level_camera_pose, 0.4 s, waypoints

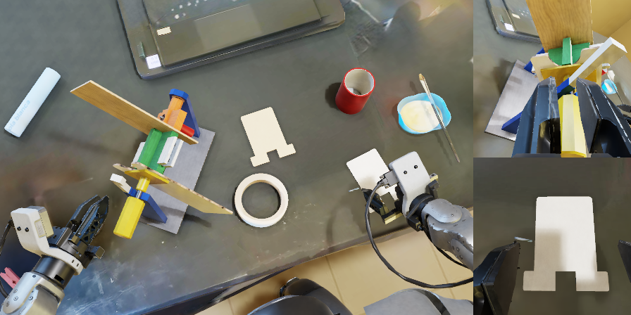R 268 933 249, -32 73 60, 88 0 47, 78. L -200 766 173, 39 26 88, 77 -61 -17, 16. Camera 979, 0 95 30, 100 0 0
R567733312468573560588500547078 L450691293539526588577439483016

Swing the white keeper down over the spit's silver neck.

R567733312468573560588500547079 L450685301516515598588453493001
